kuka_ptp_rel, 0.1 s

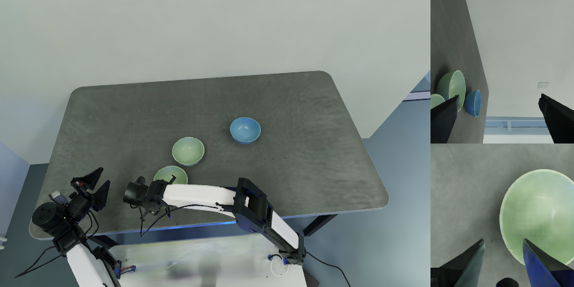R joints 73 124 104 -54 24 20, 216 136 95, 44 13 -89, 70 -67 25, 35. L joints 40 31 14 10 70 -80, 242 290 221, 87 -48 -8, 6 -6 100, 77. Camera -132 -39 948, 54 -4 -84, -8 -100 -1

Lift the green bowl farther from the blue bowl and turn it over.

R: PTP_REL {A1 -0.59, A2 1.25, A3 -0.21, A4 1.64, A5 -0.18, A6 -0.50}
R: GRIP(33.7)
L: GRIP(76.3)
